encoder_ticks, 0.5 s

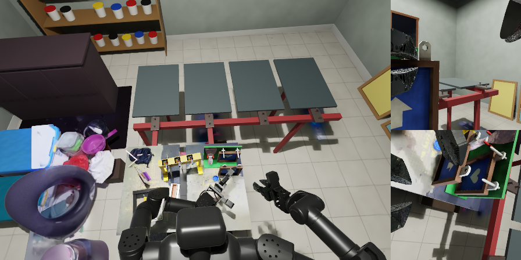R joints -82 -116 99 -144 -89 36 -14, 313 -353 232, 55 17 -82, 29 -96 0, 29. L joints -48 8 -109 -91 -26 52 29, 416 -239 188, 71 -70 0, -1 0 -100, 12. Camera 66 -2 1351, 48 0 -88, -4 -100 -2
1118,729,3177,414,1032,2457,1883,29,1497,2137,803,1010,1756,2638,2379,12

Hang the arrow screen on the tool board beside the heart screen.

1118,729,3177,414,1032,2457,1883,30,1498,2126,830,1057,1755,2606,2372,0
